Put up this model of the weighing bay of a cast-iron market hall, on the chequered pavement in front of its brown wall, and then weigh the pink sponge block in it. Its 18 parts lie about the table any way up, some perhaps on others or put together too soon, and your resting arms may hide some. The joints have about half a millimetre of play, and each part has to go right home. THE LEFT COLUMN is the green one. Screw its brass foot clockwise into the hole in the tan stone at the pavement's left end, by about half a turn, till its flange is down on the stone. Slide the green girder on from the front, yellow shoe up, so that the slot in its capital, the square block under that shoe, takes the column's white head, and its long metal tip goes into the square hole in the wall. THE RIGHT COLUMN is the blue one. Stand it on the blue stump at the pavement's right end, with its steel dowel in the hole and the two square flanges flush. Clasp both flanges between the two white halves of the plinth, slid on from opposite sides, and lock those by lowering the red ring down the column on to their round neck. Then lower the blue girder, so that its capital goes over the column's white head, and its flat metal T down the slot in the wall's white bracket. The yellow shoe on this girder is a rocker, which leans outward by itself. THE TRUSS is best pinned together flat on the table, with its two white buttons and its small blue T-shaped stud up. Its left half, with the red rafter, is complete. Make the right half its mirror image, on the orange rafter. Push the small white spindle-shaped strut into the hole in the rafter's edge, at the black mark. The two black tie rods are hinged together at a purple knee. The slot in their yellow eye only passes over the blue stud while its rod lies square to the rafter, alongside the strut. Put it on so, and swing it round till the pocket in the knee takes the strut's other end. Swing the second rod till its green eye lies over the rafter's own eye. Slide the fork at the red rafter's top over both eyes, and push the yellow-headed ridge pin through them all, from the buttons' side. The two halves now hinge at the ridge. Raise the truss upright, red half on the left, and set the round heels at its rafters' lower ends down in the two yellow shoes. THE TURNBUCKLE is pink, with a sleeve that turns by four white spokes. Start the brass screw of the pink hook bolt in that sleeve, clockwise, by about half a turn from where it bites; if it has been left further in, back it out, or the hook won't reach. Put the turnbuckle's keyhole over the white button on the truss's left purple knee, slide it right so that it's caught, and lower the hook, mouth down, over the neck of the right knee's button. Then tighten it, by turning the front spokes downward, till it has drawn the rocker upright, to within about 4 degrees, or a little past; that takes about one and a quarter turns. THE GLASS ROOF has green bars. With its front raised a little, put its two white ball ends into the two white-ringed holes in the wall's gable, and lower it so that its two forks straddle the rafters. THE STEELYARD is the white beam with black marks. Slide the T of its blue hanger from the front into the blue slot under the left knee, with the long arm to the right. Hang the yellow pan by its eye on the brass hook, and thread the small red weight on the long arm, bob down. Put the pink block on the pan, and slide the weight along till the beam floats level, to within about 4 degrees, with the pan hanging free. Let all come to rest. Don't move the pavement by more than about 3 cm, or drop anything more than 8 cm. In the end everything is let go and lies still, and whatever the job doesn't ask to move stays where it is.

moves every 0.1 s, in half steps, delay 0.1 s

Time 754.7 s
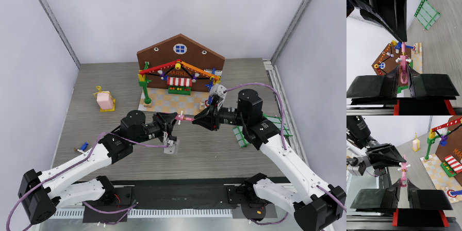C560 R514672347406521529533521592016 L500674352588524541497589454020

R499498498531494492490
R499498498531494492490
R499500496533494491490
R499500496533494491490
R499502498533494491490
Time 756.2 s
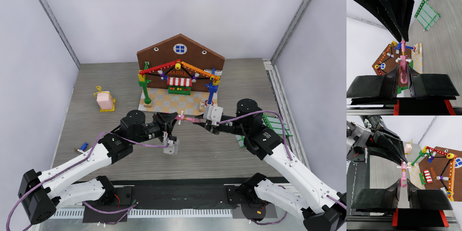C560 R514671346408521533524464590016 L500674351589524540497589454020

R498504501533494491490 L497504503
R497504499535494491490 L497504503
R497504499535494491490 L497504503
R498504501535494491490 L497504503
R498506501533494491490 L497504503
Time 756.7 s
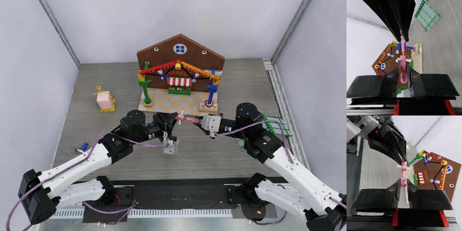C560 R514671346408521534518446582016 L500674351589524540497589454020

R497506499533494491490 L497504503
R497504499533494491490 L497504503
R497504499533494491490 L497504503
R497506499533494491490 L499504503
R497504499533494491490 L498504501
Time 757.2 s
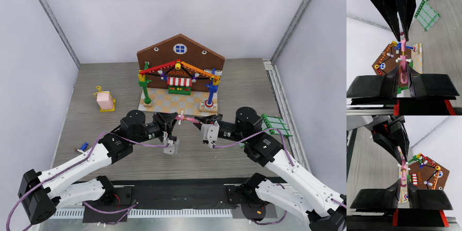C560 R514671346409520535512431571016 L500674351589524540497589454020

R497506499533494491490
R497504499533494491490
R497504499533494491490
R497506499533494491490
R497504499531494492490
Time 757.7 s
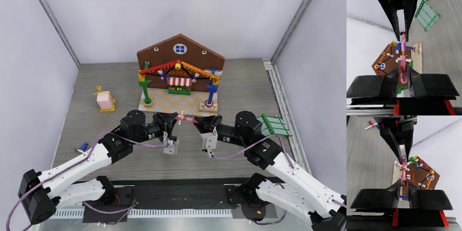C560 R514671346409520536505418557016 L500674351589524540497589454020

R497504499529494493490
R497504499525494494490
R497504499522496495490
R497504499514496498490
R497504499510498499490
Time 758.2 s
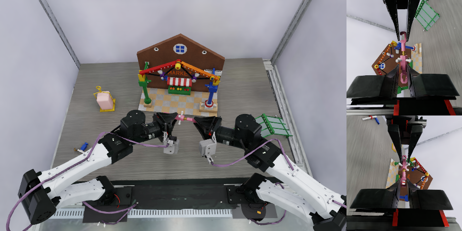C560 R514671346409519537500411545016 L500674351589524540497589454020

R497504499507498502490
R497504499
R497504499
R497502499
hold
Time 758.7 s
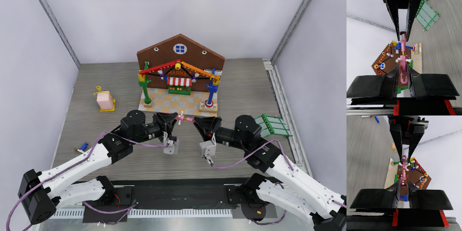C560 R514671346409518537499409542016 L500674351589524540497589454020

hold
hold
hold
hold
hold
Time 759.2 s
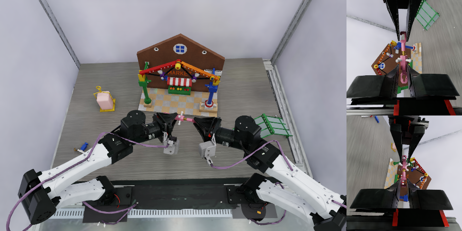C560 R514672346409518537499409542016 L500675351588524540496589454020

hold
hold
hold
R500498500500500500532
R501498502499500498532
R503498501499500498529 L502496499
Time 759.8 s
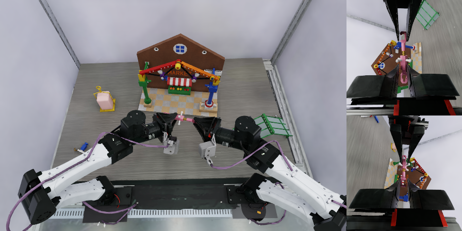C560 R514671346409517537500409541031 L500675352588526541496588454020

R501508502 L504484501503502495490
R501512502494500496500 L506478500504504492490
R500512500494500496500 L506480500504504492490
R501512502494500496500 L508480498504504492490
R501512502494500496500 L510480497504504492490
R501512502494500496500 L510478497504504492490
R500512500494500496500 L508480498504504492490
R500512500494500496500 L508480499504504492490
R500512500494500496500 L508480499504504492490
R501512502494500496500 L510480497504504492490
R501512502494500496500 L510478497504504492490
R501512502494500496500 L508478498504504492490
R500512500494500496500 L508478499504504492490
R500512500494500496500 L508478499504504492490
R500512500494500496500 L508480498504504492490
R501510502487500498500 L510478497504504492490
R501510502481502500500 L510480497504504492490
R498508501470502503500 L508480498504504492490
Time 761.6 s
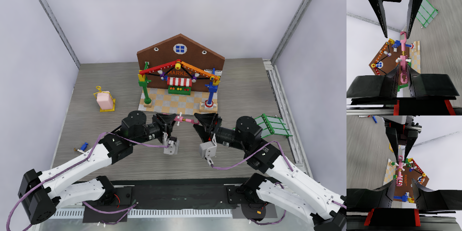C560 R514670346409515537501408539047 L499677352587528541495588453020

R500502500459504509500 L508480499504504492490
R500502500449506512500 L508478499504504492490
R501504502441508513500 L510478497504504492490
R503506503437508514500 L510478497504504492490
R503510501433508515500 L508478498504504492490
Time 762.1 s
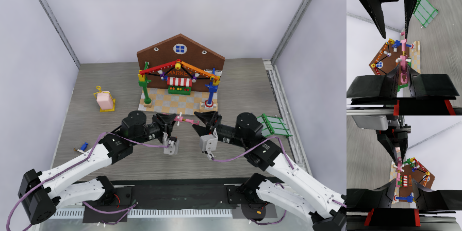C560 R513668346408515537508417555047 L499677352587528541495588453020

R504516501431506514500 L508478499504504492490
R503518497429506514500 L508478499504504492490
R501516497429506514500 L508478498504504492490
R500514494429504514500 L510478497504504492490
R502512493430504516500 L510478497504504492490
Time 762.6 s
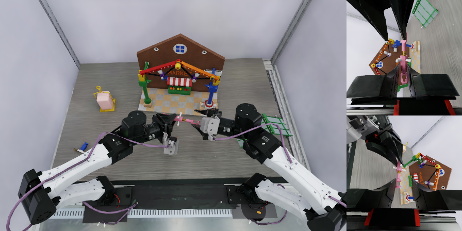C560 R513669348408518536519441579047 L499677352587528541495588453020

R503512495430504516500 L508478498504504492490
R502514493430504516500 L508478499504504492490
R502512493430504516500 L508478499504504492490
R501510491430504516500 L508478498504504492490
R502510493432504516500 L510478497504504492490
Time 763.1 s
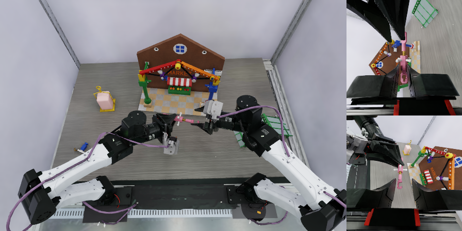C560 R513670349408520533527473592047 L499677352587528541495588453020

R502510493432504516500 L510478497504504492490
R502510493430504516500 L508478498504504492490
R504510492430504516500 L508478499504504492490
R504508492430504516500 L508478499504504492490
R504506492430504516500 L508478498504504492490
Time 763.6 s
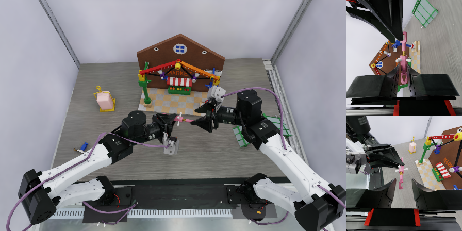C560 R513671350407521530532508594047 L499677352587528541495588453020

R502504493432504518500 L508478498504504492490
R502504493432504518500 L510478497504504492490
R502504493433504520500 L508478498504504492490
R501502496435504519500 L508478498504504492490
R501502497435504519500 L508478499504504492490
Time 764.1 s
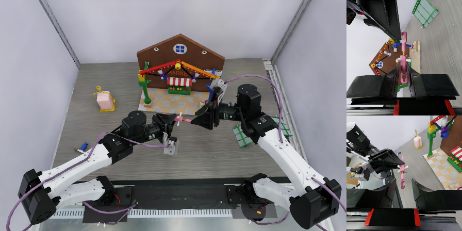C560 R513672349406521527533543584047 L499677352587528541495588453020

R501506497435504519500 L508478498504504492490
R503508497435504519500 L510478497504504492490
R503510495435504519500 L510478497504504492490
R503516495433504520500 L508478498504504492490
R503520495431504520500 L506478500504504492490
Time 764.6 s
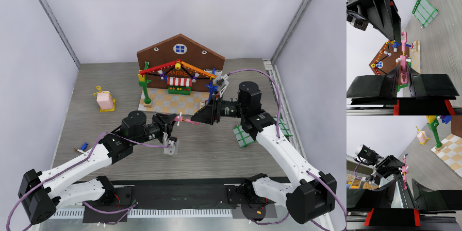C560 R513671350405518524530571564047 L499677352587528541495588453020

R503520497431504520500 L508478499504504492490
R503518497433504520500 L510478497504504492490
R503516497433504520500 L510478497504504492490
R503514497435504519500 L510478497504504492490
R503516497433504520500 L508478499504504492490
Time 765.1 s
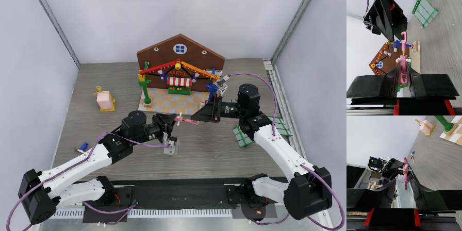C560 R513673349404515522522591535047 L499677352587528541495588453020

R505514496435504519500 L508478499504504492490
R505516496433506520500 L508480499504504492490
R505514496435506519500 L508478498504504492490
R503514497435506519500 L508478498504504492490
R504512499435506519500 L508480498504504492490
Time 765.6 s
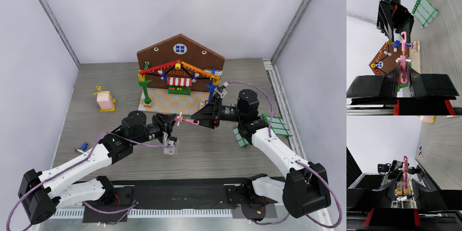C560 R513674348403511521511599502047 L499677352587528541495588453020

R502512499435506519500 L510478497504504492490
R502514499437506518500 L510478497504504492490
R502514499440504517500 L508478498504504492490
R502512499448504515500 L506478500504504492490
R501510502456504512500 L508478499504504492490
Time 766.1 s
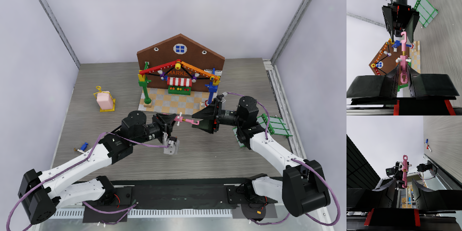C560 R513675347403507522500596471047 L499677352587528541495588453020

R501510502468502506500 L510478497504504492490
R501512504476502504500 L510478497504504492490
R501514504484502501500 L508478498504504492490
R501516502485502499500 L508478499504504492490
R501520502487500498500 L508478499504504492490
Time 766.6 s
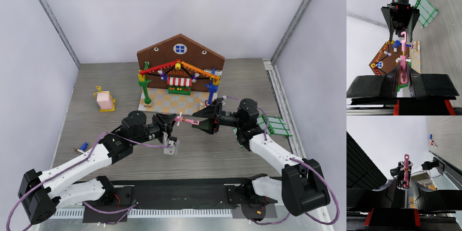C560 R513673347403504522495592461047 L499677352587528541495588453020

R501520502487500498500 L508478498504504492490
R501520502487500498500 L508478498504504492490
R501520502487500498500 L510480497504504492490
R501520502487502498500 L508478498504504492490
R501520502487502498500 L508480498504504492490
R501520502487502498500 L508478499504504492490
R501520502487500498500 L508478498504504492490
R501520502487500498500 L508478498504504492490
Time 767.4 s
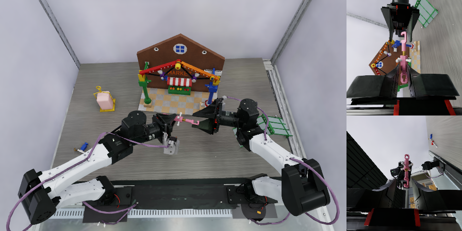C560 R513673347403504522495592460047 L499677352587528541495588453020

R501518502489500497500 L510478497504504492490
R501516502491500497500 L510478497504504492490
R501516502491500497500 L508478498504504492490
R500516500491500497500 L508478499504504492490
R498516501491500497500 L508480499504504492490
R498516501491500497500 L508480498504504492490
R501516502491500497500 L508478498504504492490
R501516502491500497500 L508478498504504492490
R501516502489500497500 L508480498504504492490
R501516502491500497500 L508480498504504492490
R501516502491500497500 L510480497504504492490
R501516502491500497500 L510478497504504492490
R499516503491500497500 L508478498504504492490
R499516503491500497500 L508478499504504492490
R498516501491500497500 L508478499504504492490
R500514500491500499500 L508478498504504492490
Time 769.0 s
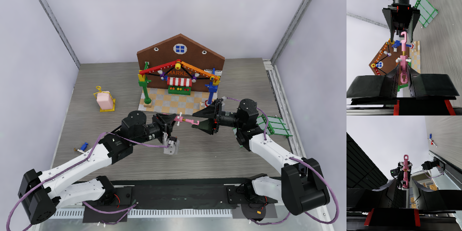C560 R513674348403504522495591459047 L499677352587528541495588453020

R500512500491502499500 L508478498504504492490
R501512502491502499500 L508478498504504492490
R501512502493500498500 L508478498504504492490
R501510502493500498500 L510478497504504492490
R500510500493500498500 L510480497504504492490
R500510500493500498500 L508480498504504492490
R500510500493500498500 L506480500502504493490
R501510502493500498500 L506482500502504493490
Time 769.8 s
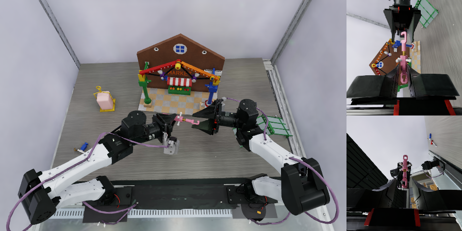C560 R513675347403505522495591458047 L499677352587527541495588453020

R500510500493500498500 L508482498502504493490
R501510502493500498500 L506482498503502495490
R498510501493500498500 L506482500503502495490
R498510501493500498500 L506482500503502495490
R500510500493500498500 L504482501503502495490
R501510502493502498500 L504482501503502495490
R501510502493502498500 L506482500503502495490
R500510500489502499500 L506482500503502495490
R504508499488502502500 L506482500503502495490
R505508496484502503500 L504482501503502495490
R505506496485502505500 L504482501503502495490
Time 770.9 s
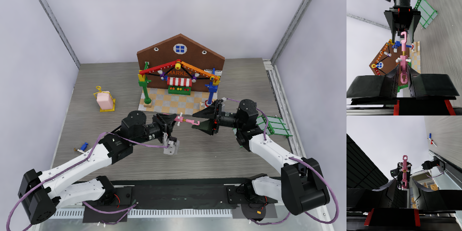C560 R513675347403505522495590456047 L499677351587527540495588453020

R503502495489502504500 L506482500503502495490
R501498497494502502500 L506482500503502495490
R501496497 L506482500503502495490
R502496499 L504482501503502495490
R502496499 L504482501503502495490
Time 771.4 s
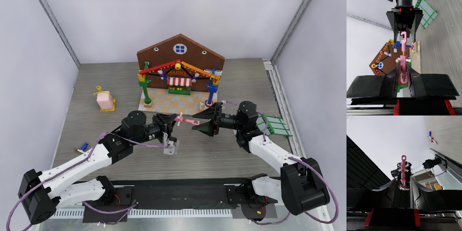C560 R513676347403505522494587452047 L499677351587527540495588453020

L504482501503502495490
L506482500503502495490
L504482501503502495490
L504482501503502495490
L504484501
L503484501
R501504502 L503484503
R501506502 L503486503
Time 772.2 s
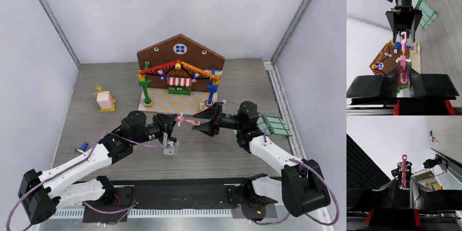C560 R513675346403504522493588452047 L500676351588526539495588453020

R501504502 L503486503
R501504502 L503486503
R501504502 L503486503
R501504502 L503486503
R501504502 L501488502
R501504502 L501488502
R501504502 L501488502
L501488502
L501488502
L501488504
L501490502
L501494502
hold
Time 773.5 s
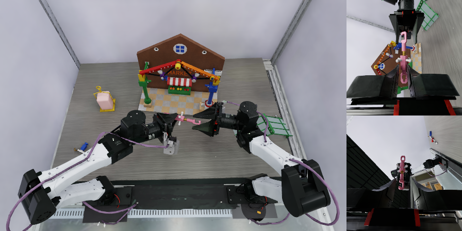C560 R513675347403505523493587451047 L500675351589525539496589454020

R500498500
R502494499
R503492497501502497500
R503486497
R503482497
R504482499506502498500
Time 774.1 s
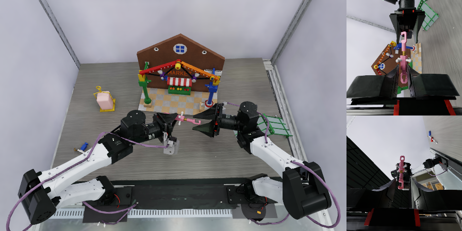C560 R514675346403506523494586449047 L500675351589525539496589454020

R503484503508502498500
R501482504508502499500
R502482506510502499500
R502480506511502501500
R501478504511500501500
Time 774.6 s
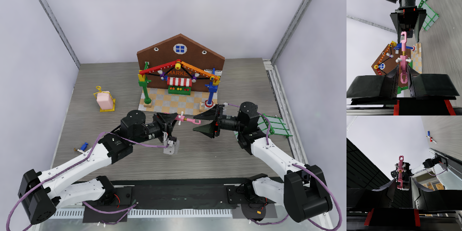C560 R514676345403508524494585448047 L500674351589524539496589454020

R501478504511500501500
R501478504511500501500
R501478504511500501500
R501476504513500502500
R501476504513500502500
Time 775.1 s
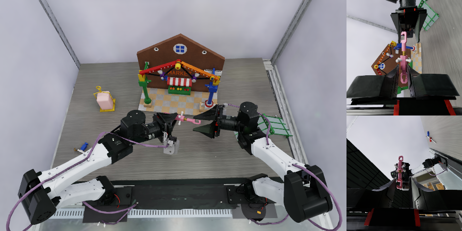C560 R514676345403509524495585447047 L500674351589524539496589454020

R501476504513500502500
R501476504513500502500
R501476504513500502500
R501476504513500502500
R501476504513500502500
R501478504511500501500
R501486502507500502500
R500492500
hold
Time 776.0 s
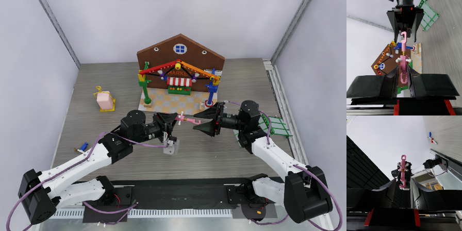C560 R514674346403507524494587451047 L500674351589524539496589454020

hold
R500498500502500499460
R500498500502500499460
R500498500502500499465
R500498500500500500485
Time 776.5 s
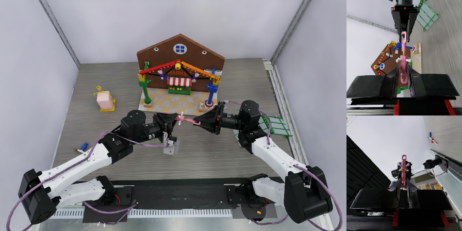C560 R514673346403507524494587452015 L500675351589525539496588453020

R500500500500500500486
R500500500500500500486
R500498500504498499490
R500498500508498498490
R500498500513498496490
R500500500517496494490
R500500500522496491490
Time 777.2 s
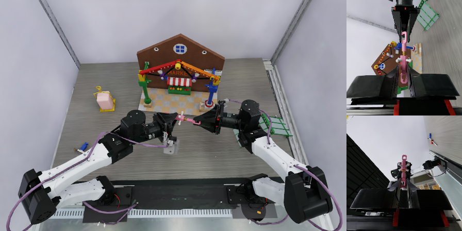C560 R514673346403507525495589456015 L500674351589524539496589454020

R500500500526494490490
R500500500530494488490
R502500499530494488490
R502502499532494490490
R502502499532494490490
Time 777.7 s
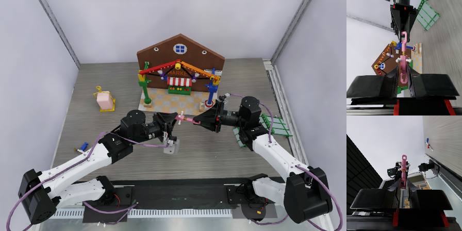C560 R514673346403508524501595470015 L500674352589524540497589454020

R502502499532494490490
R502500499532494488490
R502500499532494488490
R502500499532494488490
R502502499530494488490
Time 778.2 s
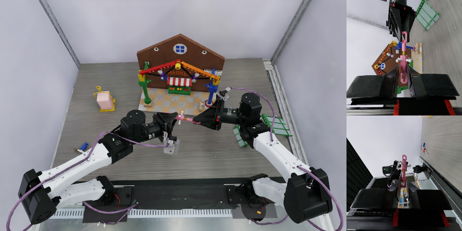C560 R514672347403510523508599489015 L500674352589524540497589454020

R501502497530494488490
R501502497530494488490 L499504498
R501500497530496488490
R501500497530496488490
R501500496530494488490
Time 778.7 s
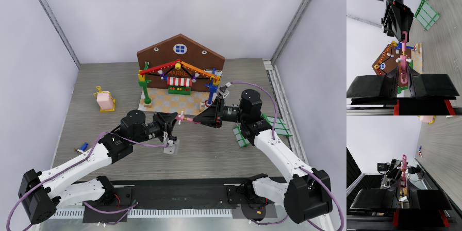C560 R514672347403512522514599508015 L500674352589524540497589454020

R499500496530494488490
R499500496530494488490
R499500496532494488490
R499500496532496488490
R499500496532496488490
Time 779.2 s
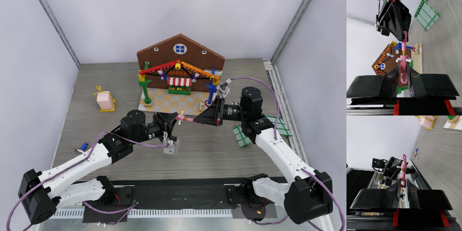C560 R515672347403514522520595526015 L500674351589524540496589454020

R497500497532496488490
R497500497532496488490
R497500497532496488490
R497500497532496488490
R497500497532496488490
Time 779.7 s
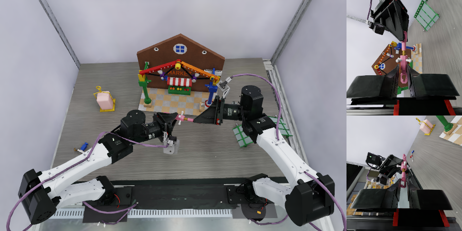C560 R515672347404516522525586544015 L500674351589524539496589454020

R497500497532496488490
R497500497532496488490
R497500499532496488490
R497500499532496488490
R497500499532496488490
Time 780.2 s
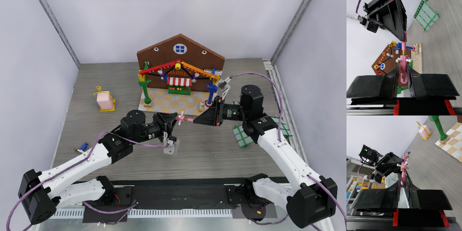C560 R515672346404518523528575560015 L500674351589524539496589454020

R497498499532496488490
R499498498532496488490
R499498498532496488490
R499500496532496488490
R497500497532496488490
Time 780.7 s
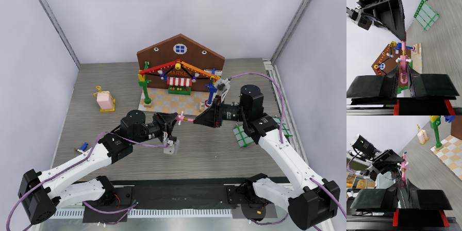C560 R515672346405520524531561573015 L500674351589524539496589454020

R497500497532496488490
R499500496530496488490
R499500498522498491490
R499500498513498494490
R497500499505500496490
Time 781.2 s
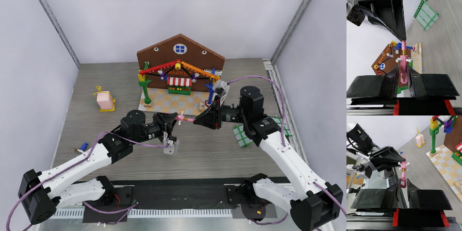C560 R515672346406521525532545583015 L500674351589524539496589454020

R497500497
hold
hold
R497500499509498495490
R497500497517498493490
R499500496524498490490
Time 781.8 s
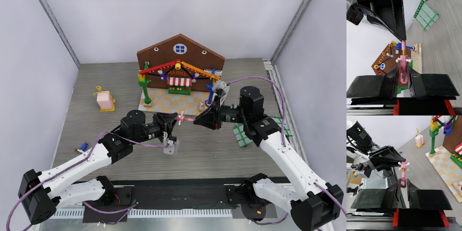C560 R515672346406521526532542585015 L500674351589524539496589454020

R499500498528498489490
R499500498530496488490
R499500498530496488490
R499500498530496488490
R499500498530496488490
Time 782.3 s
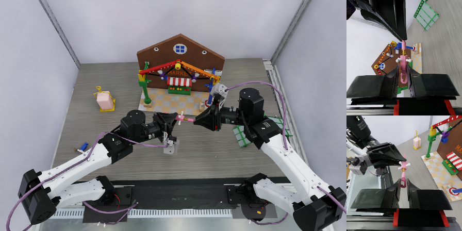C560 R515672346407522528533525591015 L500674351589524539496589454020

R499500498530496488490
R499500496532496490490
R499500496532496490490
R499502496532496490490
R499504498530496490490
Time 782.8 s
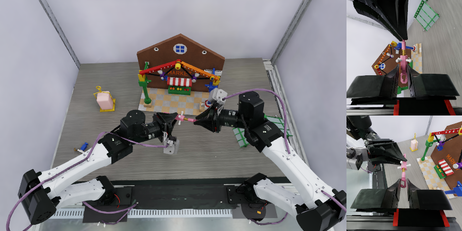C560 R515671346407523530532505595015 L500674351589524539497589454020

R499506498530494488490 L500506500
R499508498530494488490 L500506500
R499510496532494488490 L500508500
R499510496532496490490 L500506500
R499510496532496490490 L500508500
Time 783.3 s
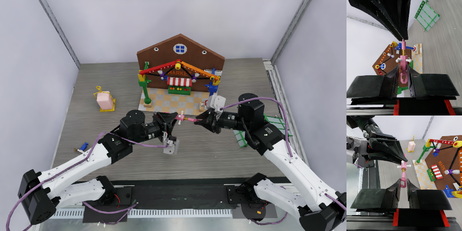C560 R515670346408524531529486595015 L500673351589523539497589454020

R497510499530496490490 L500506500
R496510499530496490490 L499506503
R496510499530496490490 L499508503
R496510499532496490490 L499508503
R496510501532494490490 L499506503
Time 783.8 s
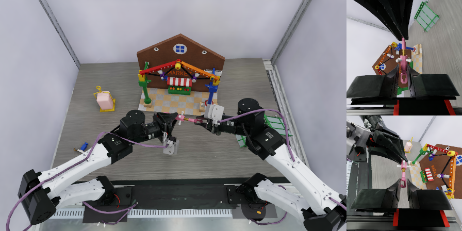C560 R515670345409524534525466591015 L500673351589523539497589454020

R496510501532494490490 L499508503
R496512501530494490490 L499506503
R496510499532496490490 L499508503
R496512499530496490490 L499506503
R496512499532496490490 L499506503
